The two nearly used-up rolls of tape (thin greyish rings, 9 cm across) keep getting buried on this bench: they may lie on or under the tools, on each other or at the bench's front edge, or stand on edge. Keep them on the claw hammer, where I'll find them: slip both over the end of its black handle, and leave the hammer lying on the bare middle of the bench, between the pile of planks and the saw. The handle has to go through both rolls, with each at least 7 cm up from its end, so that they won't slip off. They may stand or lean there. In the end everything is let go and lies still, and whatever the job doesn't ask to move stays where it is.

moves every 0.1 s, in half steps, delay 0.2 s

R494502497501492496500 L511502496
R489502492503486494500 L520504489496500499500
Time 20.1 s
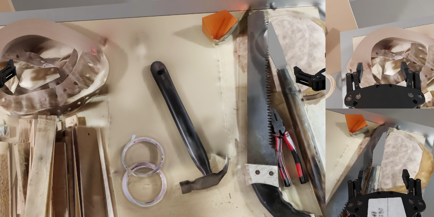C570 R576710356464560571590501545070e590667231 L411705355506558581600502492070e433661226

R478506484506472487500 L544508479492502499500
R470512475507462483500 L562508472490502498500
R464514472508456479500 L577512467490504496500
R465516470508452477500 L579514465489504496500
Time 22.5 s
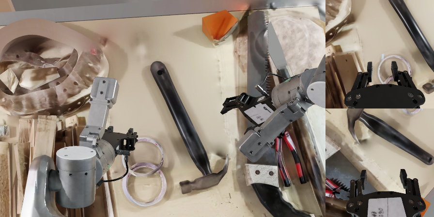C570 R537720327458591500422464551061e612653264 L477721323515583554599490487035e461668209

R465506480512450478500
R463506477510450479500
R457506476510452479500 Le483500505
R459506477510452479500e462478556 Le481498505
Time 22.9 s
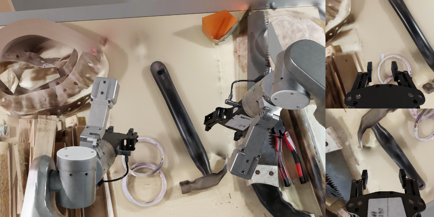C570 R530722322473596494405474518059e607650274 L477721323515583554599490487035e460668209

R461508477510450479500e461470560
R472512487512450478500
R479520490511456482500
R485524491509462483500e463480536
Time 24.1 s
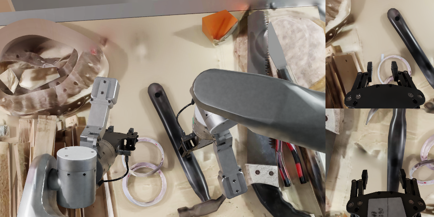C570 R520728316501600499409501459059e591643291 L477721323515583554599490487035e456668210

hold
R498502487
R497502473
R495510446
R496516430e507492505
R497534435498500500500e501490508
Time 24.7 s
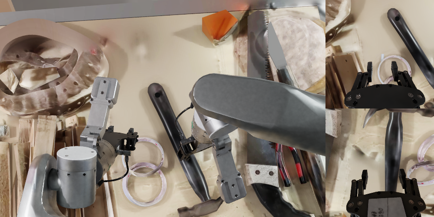C570 R519728313501600499409500459059e592643291 L477721323515583554599490487035e456668210

R499544457
R501556480
R500562486
R503548494e481502503
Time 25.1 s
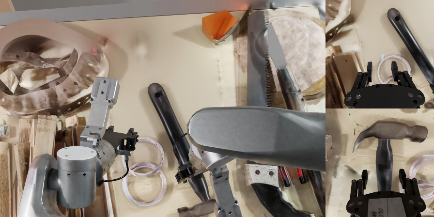C570 R518735303500600499408500460059e592643291 L477721323515583554599490487035e456668210

R503532494e484496509
R501514504
R501506504
R498502502502500498460
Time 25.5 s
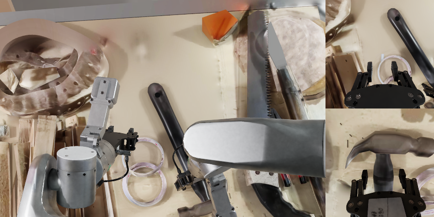C570 R519743301501600498408500460059e589645290 L477721323515583554599490487035e456668210

R498502502502500498460
R500502500500500500460
R502502500500500500463e497492508
R500502500500500500463e497492508
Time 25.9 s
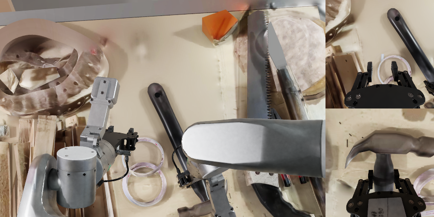C570 R518743301501600499408501460037e589645291 L477721323515583554599490487035e456668210

R502502500500500500463
hold
hold
R500492500
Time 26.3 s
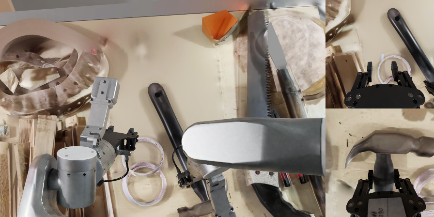C570 R518743302501600499408501460037e589644291 L477721323515583554599490487035e456668210

R500484500
R503456505502492498490 L503502496
R502434513506486499490 L505506493
R510424534510476500490 L527520474
R522424548513470498490e526434537 L546532455
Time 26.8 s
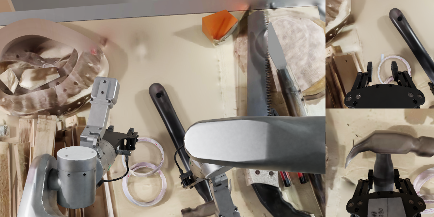C570 R520739301503600499410502457037e591641293 L477721323515582554599490487035e456668209

R539430566515466496490e530426538 L580538447500502500500e524496455
R544436573515462496490 L596534450502502500500e529494462
R550440578517462495490 L587522466
R548438575517462497490 L566512483500502500500
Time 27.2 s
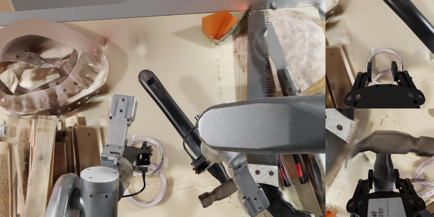C570 R526726310504600507422507438037e596630298 L487726316514582556599492487035e460668203

R545440571515464496490 L533502498
R545442569515466496490 L519504497
R534454552511474498490 L502504498e483502507
R524466539509482497490e515448507 Le478502508
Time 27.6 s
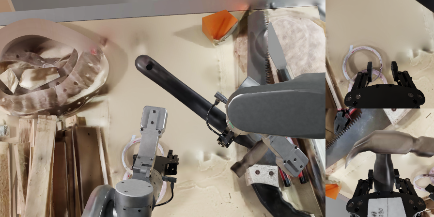C570 R536715324503598518441516421037e604620299 L497728313514581557599492486035e464667201

R508480522506490499490e502460511
R501486516506496499490
R496492510
R497494506
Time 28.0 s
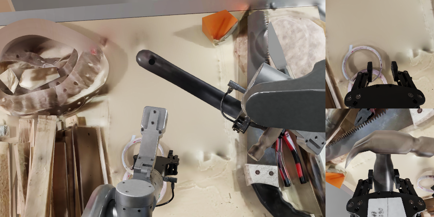C570 R540711329503597522451521415037e608613300 L497728313514581556599492486035e462667202

R497494506
R495494505
R497494508
R497494508
R497494508
R497494508
R497494508
R497494508
R497494508
R495494505
R497496504
R498496502
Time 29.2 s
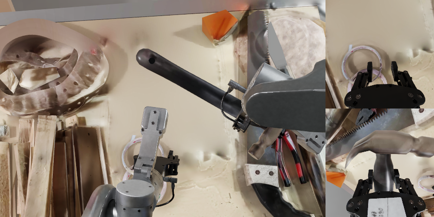C570 R540710330503597523451521416037e608613300 L498728313514581556599492486035e462667202

R498498502
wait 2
L500512500
L502526502500500502500
L504546503499500504500
L505558505501502506500
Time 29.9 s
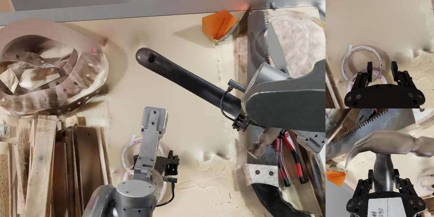C570 R540710330503597523451521416037e608613300 L497730313514581556599493486035e461668203

L506552503e489502518
L506540501e487502518
L500522502
L500512500
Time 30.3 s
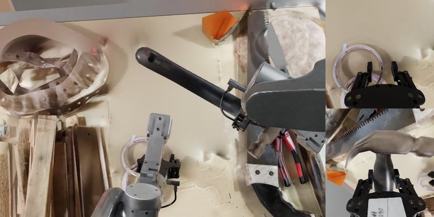C570 R540710330503597523451521416037e608613300 L498739314512581557599495486035e461668205

L502504502500500500465
L502502502500500500465
L501502504500500500477
L503502505
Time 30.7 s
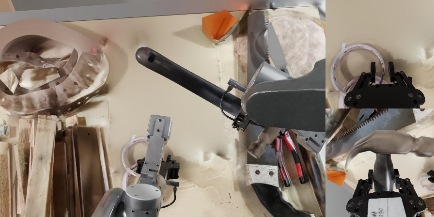C570 R540710330503597523451522416037e608613300 L498742314512582557599496485014e460668207

L504502503e490500508
Le489500506
hold
hold
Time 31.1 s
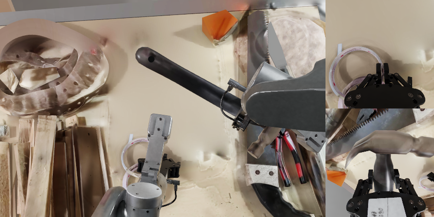C570 R540710330503597523451522416037e608613300 L498742315512582557599495486005e459668207

hold
L500482500501500496496
L500464502501500492496
L499428516504498478496
L494404525503498468496
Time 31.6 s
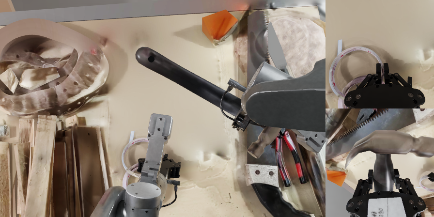C570 R540710330503597523451522416037e608613300 L499740315514581556599494485005e458668207

L485388542507496459496
L483386550508496453496
L471392560507496450496
L464394569507496450496
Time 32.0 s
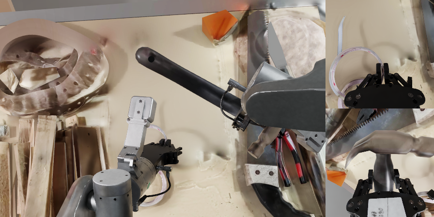C570 R540710330503597523451522416037e608613300 L501722319534574558594469485005e454667207

L446410578509494451496
L437428581507496450496
L419464583506496452496e442484567
L410486586507496450496e438478577
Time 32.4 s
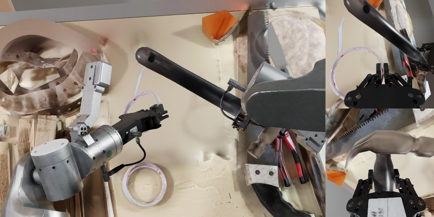C570 R540710330503597523451522416037e608613300 L496703332559554561575436483005e449667214

L409508582502496454496
L421508580502496452496
L458480578505496450496
L486458579503496450496
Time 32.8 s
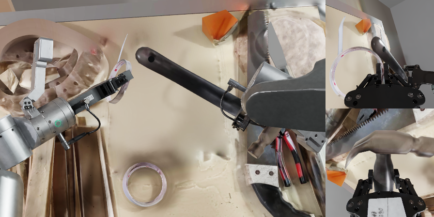C570 R540710330503597523451522416037e608613300 L481699348573526563547414481005e440663229

L524444563504500456496
L535450547504500466496
L530468524504500478496
L521486510502500490496
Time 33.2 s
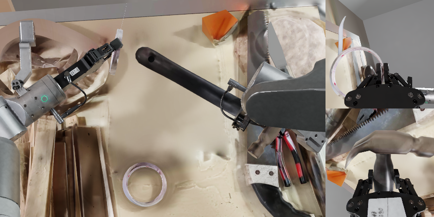C570 R540710330503597523451522416037e608613300 L479691361576500565518404480005e441658247

L510496502
L506496501
L504496501
L504496501
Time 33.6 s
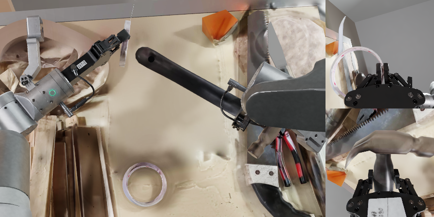C570 R540710330503597523451522416037e608613300 L482689363576495565511403479005e443657250

L504496501
L504496501
L504496501
L502496500
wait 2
L509500495
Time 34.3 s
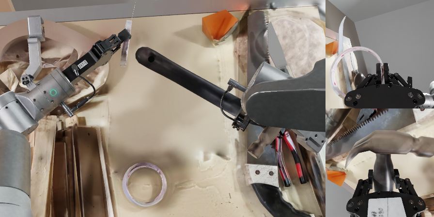C570 R540710330503597523451522416037e608613300 L482688363576494565511403479005e444658250

L518500491
L536504478
L550506470
L568508459
L577508454
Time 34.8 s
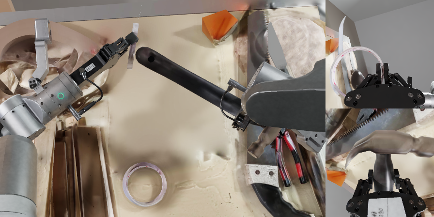C570 R540710330503597523451522416037e608613300 L487689360576495565511403479005e446660246

L586508448
L591510445
L588510446
L586512448
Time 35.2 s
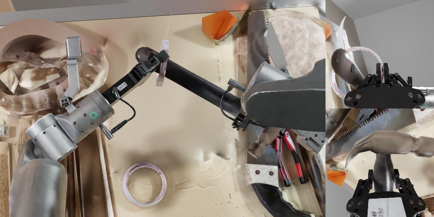C570 R540710330503597523451522416037e608613300 L503690352576494565511403478005e453666235

L575510454e517508460
L566508459e508506467
L549508466
L535508476
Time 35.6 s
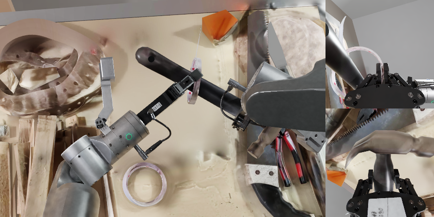C570 R540710330503597523451522416037e608613300 L518692343575494566511403478005e459668226

L520502487
L512502492
L505500495500500500521e479498503
L503502496500500500521e475498504
